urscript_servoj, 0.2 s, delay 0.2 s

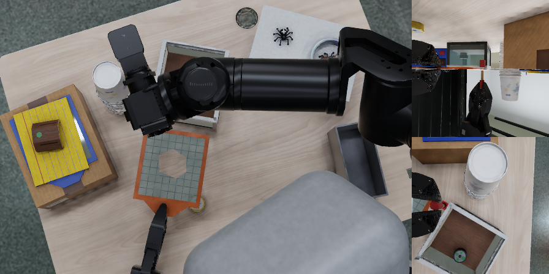R joints -57 -9 82 -79 -127 22 -77, 406 74 141, 19 1 -98, 5 -100 0, 14. L joints 29 26 -29 -76 97 -1 -56, 223 116 85, 85 -52 0, 0 1 100, 3. Camera 157 50 1233, 15 -5 -99, -31 -95 0
servoj([-0.9886, -0.1518, 1.4317, -1.3767, -2.2189, 0.3816, -1.3518]) # right
rq_move(216) # right
servoj([0.4987, 0.4454, -0.5130, -1.3180, 1.6969, -0.0220, -0.9748]) # left
rq_move(247) # left

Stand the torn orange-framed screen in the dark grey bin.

servoj([-0.9843, -0.1436, 1.4447, -1.3518, -2.2059, 0.3814, -1.3247]) # right
rq_move(255) # right
rq_move(255) # left
